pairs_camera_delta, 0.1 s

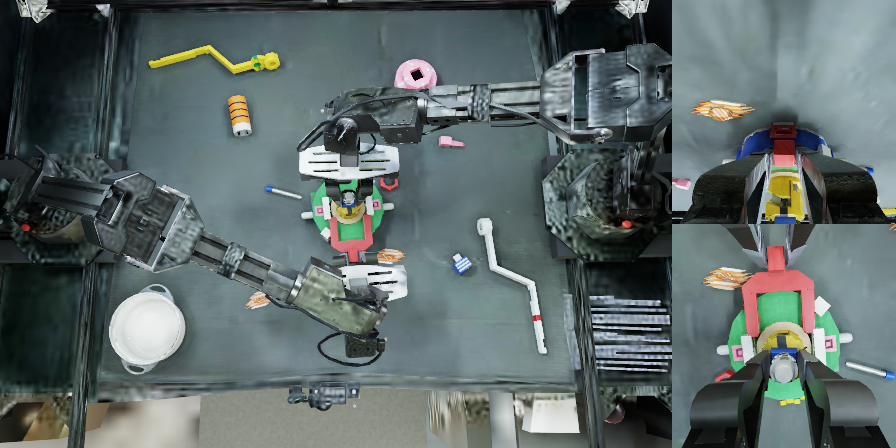R 21 -39 930, 1 48 88, -100 1 0, 22. L 30 56 944, -4 -28 96, -100 9 -1, 15. Camera 990, 0 -24 -97

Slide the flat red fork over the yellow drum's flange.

R: position x=+6 y=-3 z=+8 rotation rx=+0.5 ry=+1.4 rz=-0.4 grip=-22 | L: position x=+2 y=-21 z=+7 rotation rx=+2.2 ry=-0.6 rz=-0.8 grip=-15
